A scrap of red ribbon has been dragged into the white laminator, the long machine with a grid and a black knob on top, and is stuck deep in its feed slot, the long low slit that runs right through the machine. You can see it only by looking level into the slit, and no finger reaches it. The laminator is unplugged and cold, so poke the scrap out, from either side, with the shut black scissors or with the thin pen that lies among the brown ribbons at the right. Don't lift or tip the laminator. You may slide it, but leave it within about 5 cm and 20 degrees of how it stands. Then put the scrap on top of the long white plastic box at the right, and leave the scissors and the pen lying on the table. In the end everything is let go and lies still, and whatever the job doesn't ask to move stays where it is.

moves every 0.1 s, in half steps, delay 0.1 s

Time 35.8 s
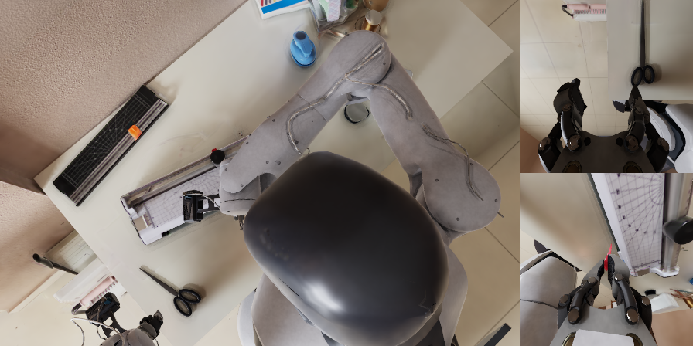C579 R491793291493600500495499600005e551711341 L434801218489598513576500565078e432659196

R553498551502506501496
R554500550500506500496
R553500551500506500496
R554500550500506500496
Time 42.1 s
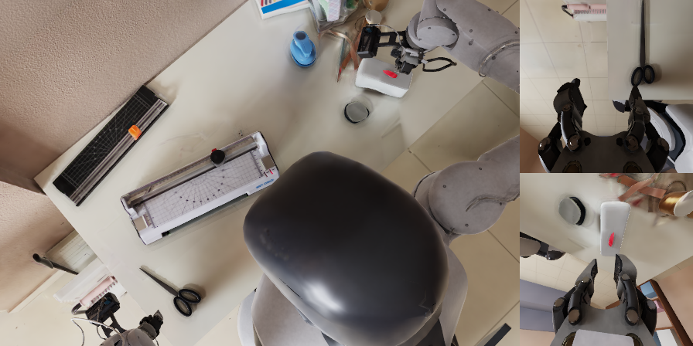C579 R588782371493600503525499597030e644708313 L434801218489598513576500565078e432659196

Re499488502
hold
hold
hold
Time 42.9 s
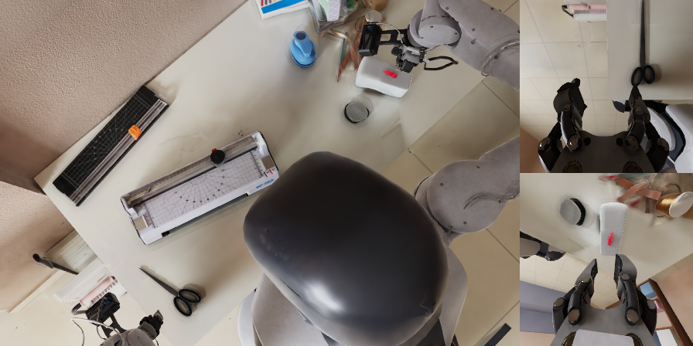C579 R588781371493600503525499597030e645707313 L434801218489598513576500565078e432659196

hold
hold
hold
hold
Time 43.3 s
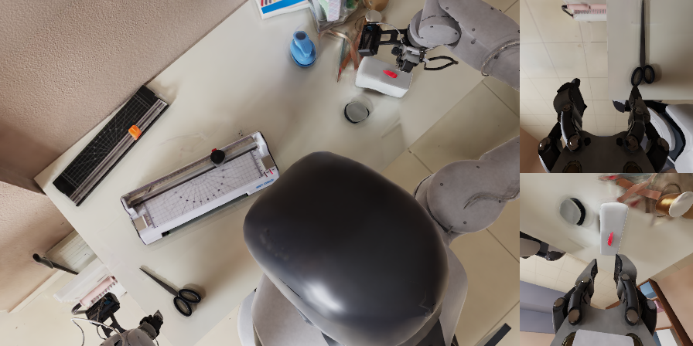C579 R588781371493600503525499597030e645706313 L434801218489598513576500565078e432659196

hold
hold
hold
hold
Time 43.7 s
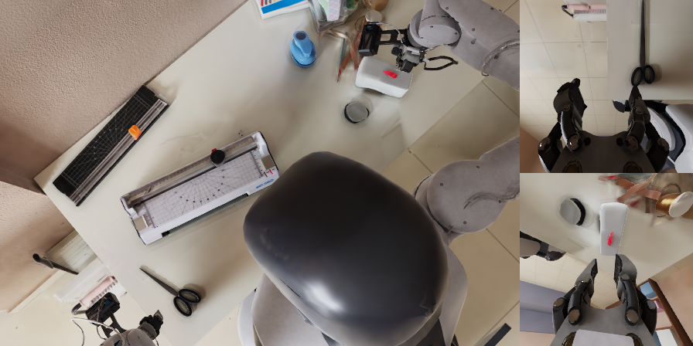C579 R588781371493600503525499597030e645706313 L434801218489598513576500565078e432659196

done
